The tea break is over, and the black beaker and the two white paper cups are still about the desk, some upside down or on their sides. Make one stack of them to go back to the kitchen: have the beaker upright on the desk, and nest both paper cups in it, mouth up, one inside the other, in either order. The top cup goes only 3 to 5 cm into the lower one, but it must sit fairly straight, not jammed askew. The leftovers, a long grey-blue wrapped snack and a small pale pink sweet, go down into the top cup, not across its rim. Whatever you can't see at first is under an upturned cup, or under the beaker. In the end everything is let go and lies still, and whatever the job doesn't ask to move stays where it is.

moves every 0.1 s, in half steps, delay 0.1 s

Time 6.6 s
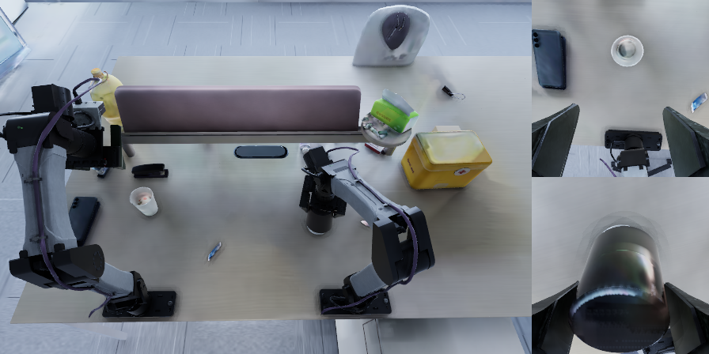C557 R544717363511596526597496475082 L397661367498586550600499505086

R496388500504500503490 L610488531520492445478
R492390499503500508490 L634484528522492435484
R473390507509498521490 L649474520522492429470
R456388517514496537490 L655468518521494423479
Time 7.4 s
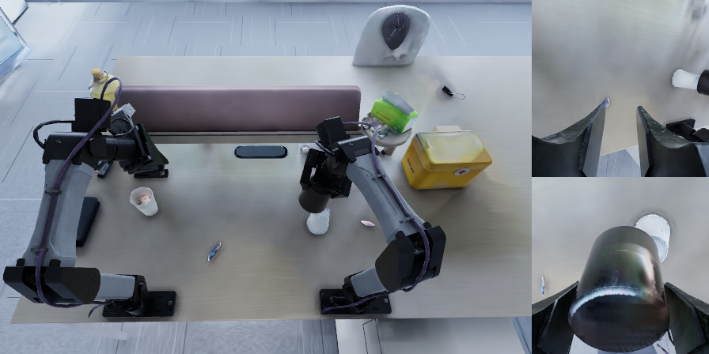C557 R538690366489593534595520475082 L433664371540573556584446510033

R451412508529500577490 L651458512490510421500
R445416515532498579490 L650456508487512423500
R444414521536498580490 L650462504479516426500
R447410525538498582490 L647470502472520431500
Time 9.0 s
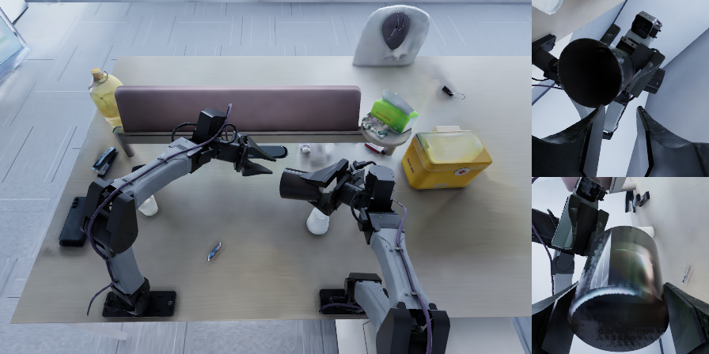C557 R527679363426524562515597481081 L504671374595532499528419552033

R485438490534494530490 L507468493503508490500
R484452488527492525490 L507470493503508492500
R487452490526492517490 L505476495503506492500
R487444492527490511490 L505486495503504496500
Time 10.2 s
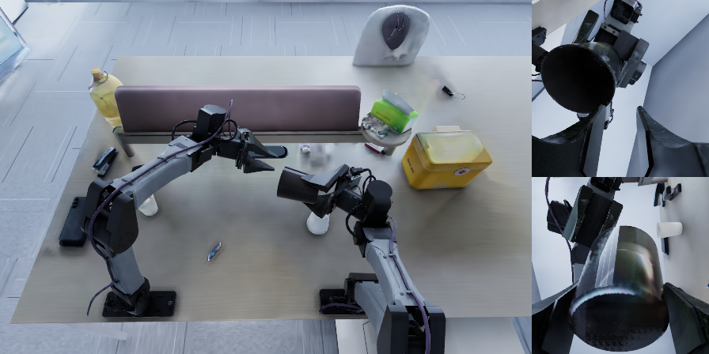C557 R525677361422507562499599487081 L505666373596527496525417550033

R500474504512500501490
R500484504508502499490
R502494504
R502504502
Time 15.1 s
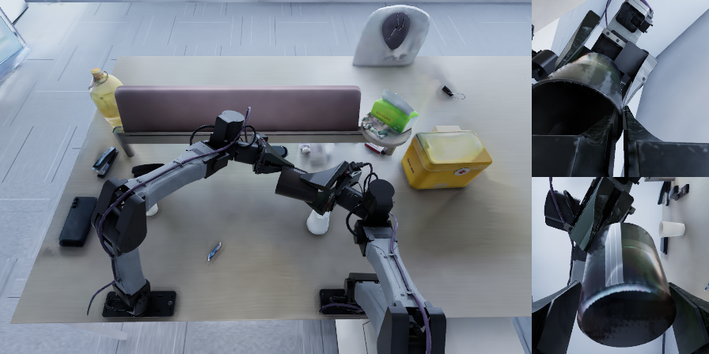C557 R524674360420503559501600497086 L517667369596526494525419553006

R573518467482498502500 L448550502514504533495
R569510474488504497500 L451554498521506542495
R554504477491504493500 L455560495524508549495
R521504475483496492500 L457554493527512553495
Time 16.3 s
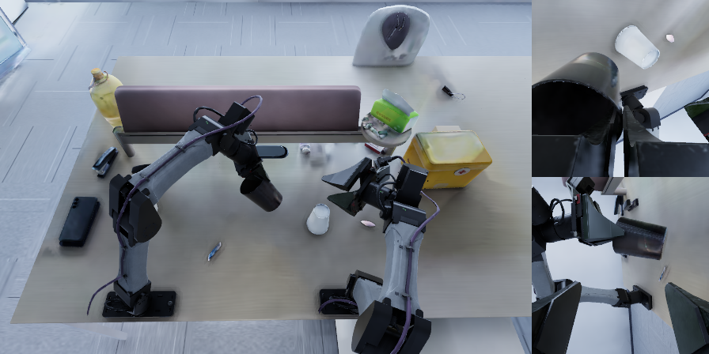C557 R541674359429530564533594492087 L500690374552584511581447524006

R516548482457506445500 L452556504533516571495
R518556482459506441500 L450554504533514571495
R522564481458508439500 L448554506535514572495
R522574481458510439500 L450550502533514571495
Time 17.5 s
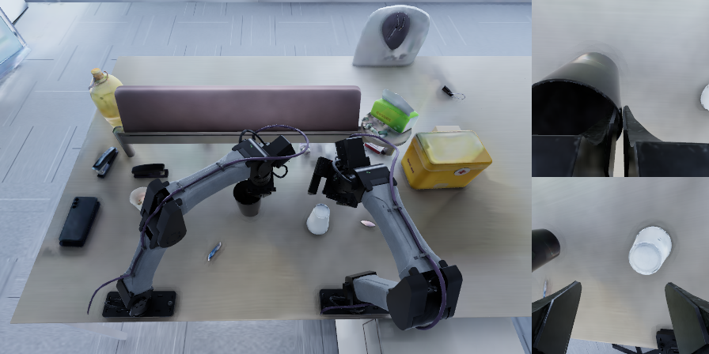C557 R542696364486587548595526480087 L496708373499593537600499504006

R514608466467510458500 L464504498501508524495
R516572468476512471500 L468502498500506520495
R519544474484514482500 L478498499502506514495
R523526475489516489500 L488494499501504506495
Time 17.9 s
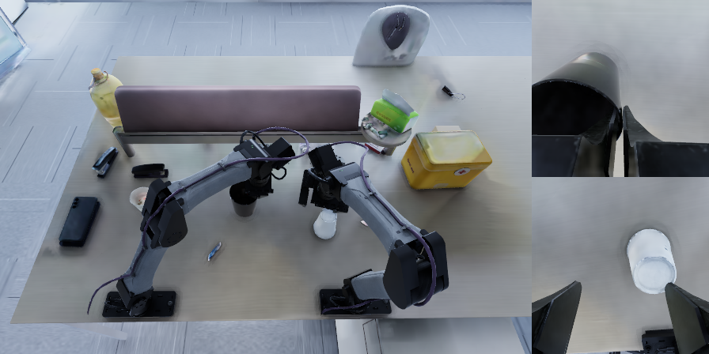C557 R541708362502592538598506481087 L492709373493593537600507502006

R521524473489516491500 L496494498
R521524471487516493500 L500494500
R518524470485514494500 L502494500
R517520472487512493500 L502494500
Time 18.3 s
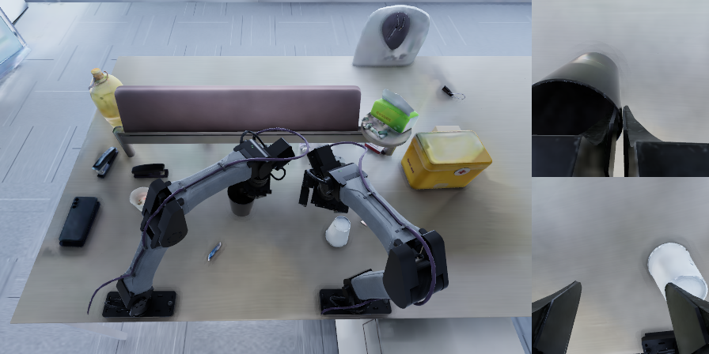C557 R542709362505592539598504479087 L491709372491593537600510500006

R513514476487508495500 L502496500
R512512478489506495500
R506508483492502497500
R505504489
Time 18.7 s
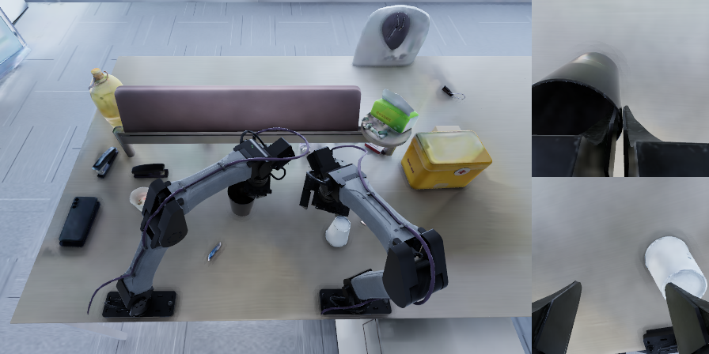C557 R543711360508593535597502474087 L491709373491593537600509500006

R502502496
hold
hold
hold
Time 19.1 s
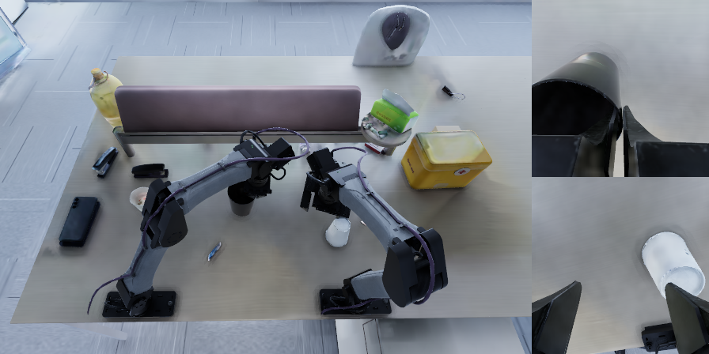C557 R544711359508594534597501474087 L491709373491593537600509500006

hold
R517480478494506497500 L513512505501500490495
R533462454485512494500 L525526509502500482495
R543430471500522500500 L519538506500500482495
R545398503521530508500 L510540503498500484495
R552438500527534509500 L511520505502498484495
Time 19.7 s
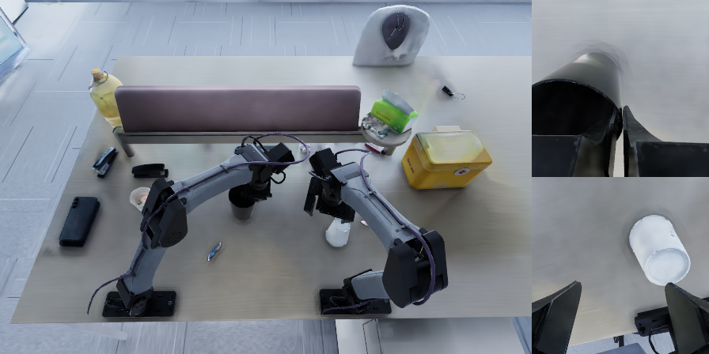C557 R547708355512596527595497469087 L491715372492593535600509500006

R556494479521534506500 L511506511504498483495
R549546456504526502500 L509502509505498487495
R539566455496520498500 L505510505501498490495
R517534488504512502500 L504510503501498492495
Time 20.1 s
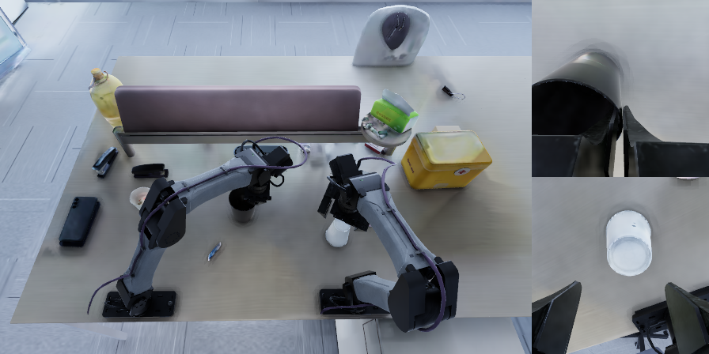C557 R557709348516595527589498455087 L491718371493594535600507500006

R505506511514508502500 L504510503501498492495
R499486526519506504500 L505510505499498492495
R499486524519504504500 L505510505499498492495
R498488520514504502500 L505510505499498492495
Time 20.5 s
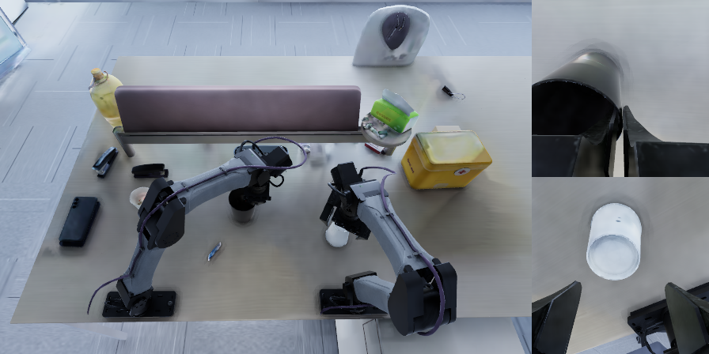C557 R558713345517596524588496452087 L491718371494593535600507500006

R500488520514504502500 L505510505499498492495
R500490516512502503500 L505510505499498494495
R499492512508502501500 L506510503
R499496506 L506510503
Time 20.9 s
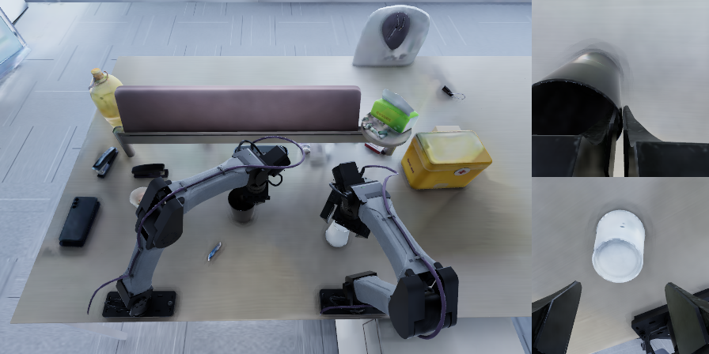C557 R558712347517594529587500451087 L491718371495594534600505500006

L506510503
L506510503
L508508503
L506510503
R498516518504498502500 L506510503500500498527
R496534537510498503500 L506510503500500498527
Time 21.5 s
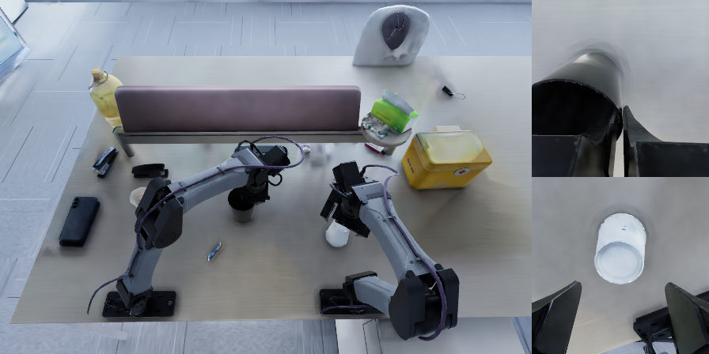C557 R558712348517594530587501450087 L491718372496594535600504501008

R500550534508498501500 L502508498498500500521
R503560526502498500500 L493506491497502504500
R506554513496498500500 L480508480491500511500
R509550505492496499500 L473508473488500514500
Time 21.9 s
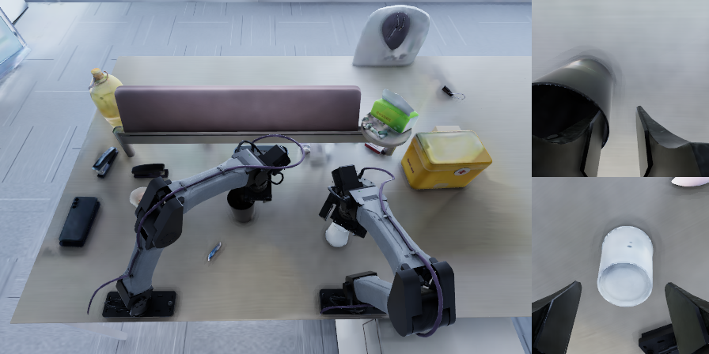C557 R558719351517593533586502449087 L493718373499593537600501501032

R504532502494496499500 L471490473488500516500
R500520500496494500500 L470472471488500516500
R498510500496494500500 L475448477490500513500
R500510498496494500500 L484430486493500509500
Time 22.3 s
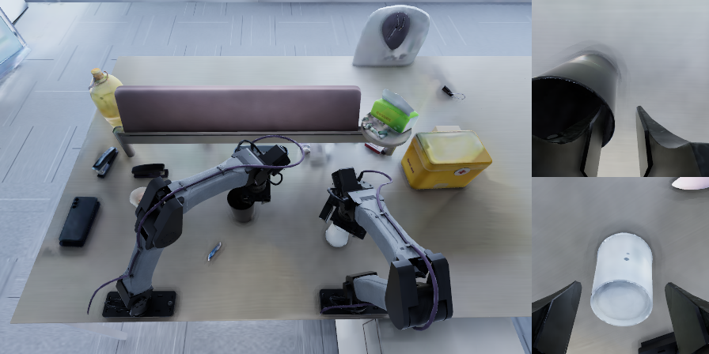C557 R559723352518593531586501449087 L492717372497594535600503501032

R500510496496496500500 L493430491497500504500
R500510496494496501500 L495440495498500502500
R500508496494496501500 L489468489495500507500
R498506496 L484488486493500509500
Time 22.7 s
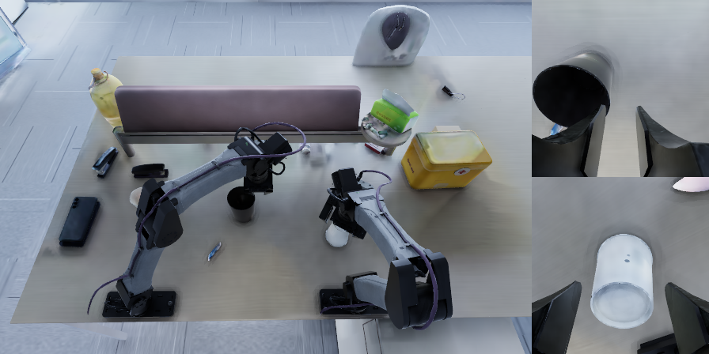C557 R559723352518593531586500449087 L494705374501592538600499501032

R496502498 L480500482491500511500
R496500498 L482502482491500511500
R496500498 L484500484493500509500
L484500486493500509500
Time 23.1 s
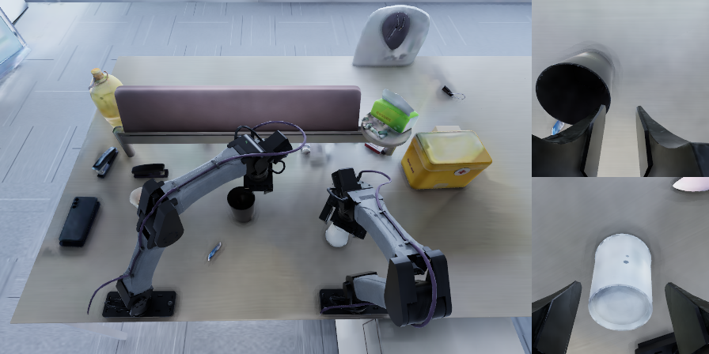C557 R559724352517594530587500451087 L494705374500593538600500501032

L486498488495500507500
L491496491
L495498495
L498498496
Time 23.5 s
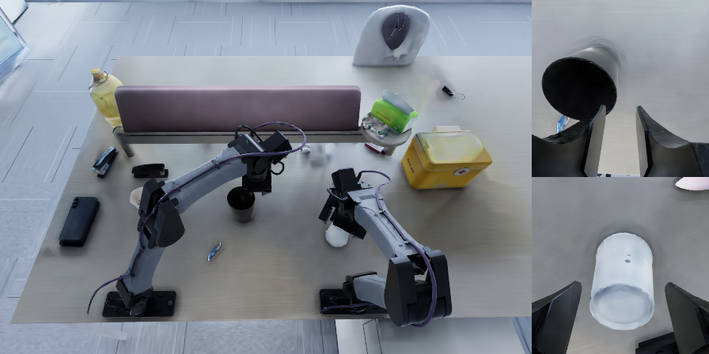C557 R559724351517594530587500451087 L492705372497594535600503501032

hold
hold
hold
hold
R500500500500500500460
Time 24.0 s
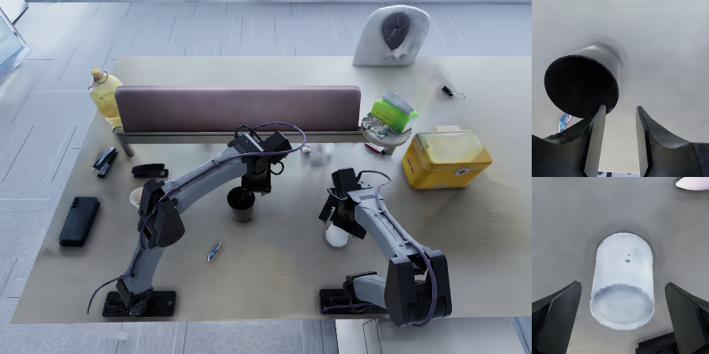C557 R559724351517594530587500451087 L492705372497594535600503501032

R500500500500500500460
R500500500500500500460
R500500500500500500460
R500500500500500500460
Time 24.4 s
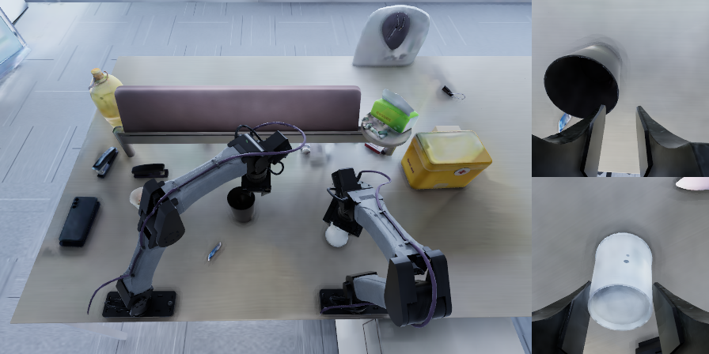C557 R559724351517594530587500451060 L492705372497594535600503501032

R500500500500500500460
hold
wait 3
R497476488494500503490 L523490491493500477511
R491452475489500505490 L546478480485500456511
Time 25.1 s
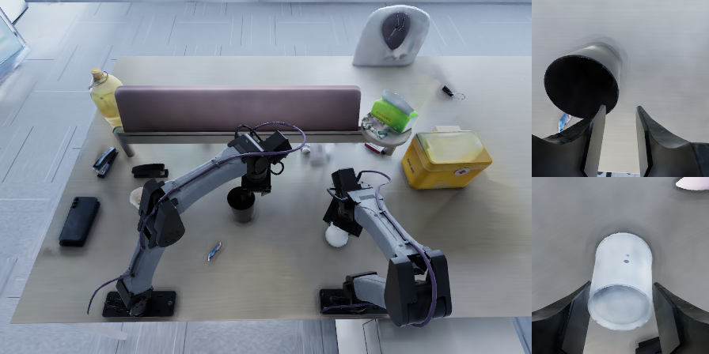C557 R559724351516594530587500451060 L492705372497594534600503501034

R471422491500498520490 L549458470479498440525
R453404510514498535490 L545424472481494426519
R439404509526500549490 L539396473484492419538
R432406502533502558490 L539384473484490415527
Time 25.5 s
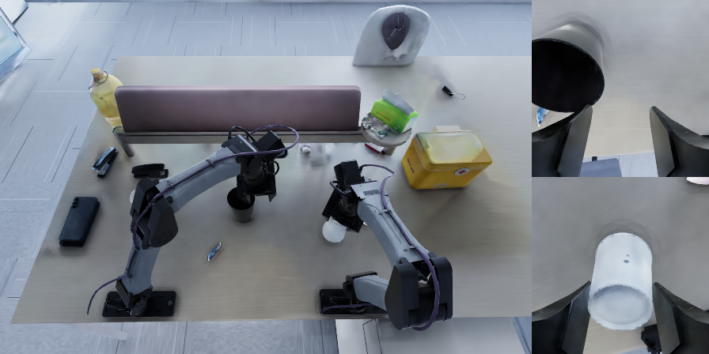C557 R555715353507594532587510452060 L495705367514597522599484505065

R427410497536504564490 L543388473484492415516
R425410499538502568490 L545396470482494416500
R424412501539502570490 L543398471482494416500
R424416507539502570490 L541390473484494415500
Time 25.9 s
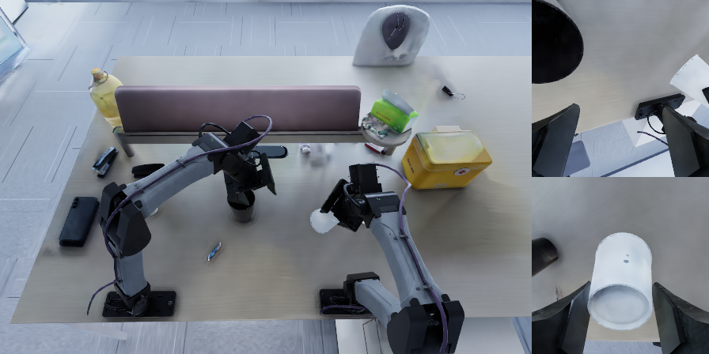C557 R547702352483586549579542455060 L496695363544589514587454517087

R425410513543504571490 L539382475486494413500
R428402519547504571490 L537374475488494413500
R432394520551506570490 L531376474490494415500
R436386522553508570490 L525378473490496417500
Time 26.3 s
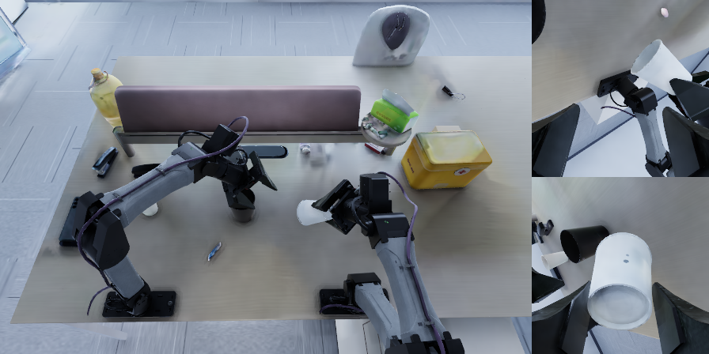C557 R538693352461567563560571462060 L499687359569572508567432531087

R438384520555508570490 L519382472492496420500
R439382515555506570490 L517384474495498424500
R438386505553502568490 L513390472496498432500
R441388499550500566490 L509396473498500436500
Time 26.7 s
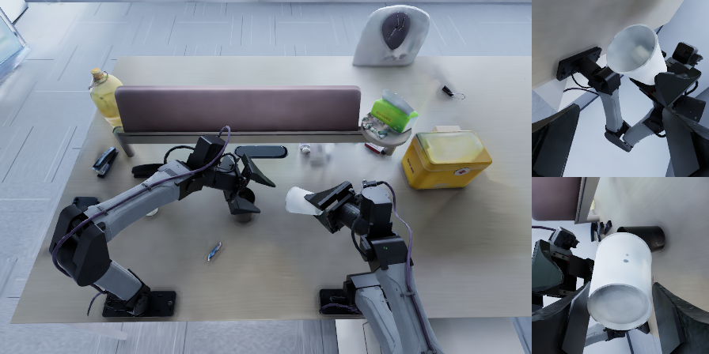C557 R530684352448539576534591476060 L500681354586551508543421544087

R447414492541496554490 L503418471500500448500
R454436487529494543490 L498438468499502458500
R475446495524500529490 L499442474504504469500
R492446501521504522490 L500440480511506474500
